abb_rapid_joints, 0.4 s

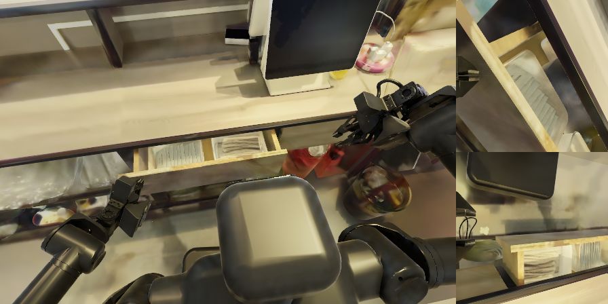R joints 44 -80 -59 -124 -31 31 85, 346 -339 119, 10 52 -85, 99 -5 9, 24. L joints 69 69 41 -137 50 24 7, 391 321 -69, 79 -27 -55, -48 -83 -28, 0. Camera 5 69 745, 49 -9 -87, -17 -98 0
T_ROB_R: MoveAbsJ [43.7,-80.4,-58.6,-123.8,-31.3,31.0,84.9], vmax, fine, tool0;
T_ROB_R: g_MoveTo 23.6;
T_ROB_L: MoveAbsJ [69.3,69.2,40.9,-137.3,50.1,23.7,6.5], vmax, fine, tool0;
T_ROB_L: g_MoveTo 0.0;

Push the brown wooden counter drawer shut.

T_ROB_R: g_MoveTo 24.2;
T_ROB_L: MoveAbsJ [64.8,76.0,35.4,-133.5,55.8,19.8,13.8], vmax, fine, tool0;
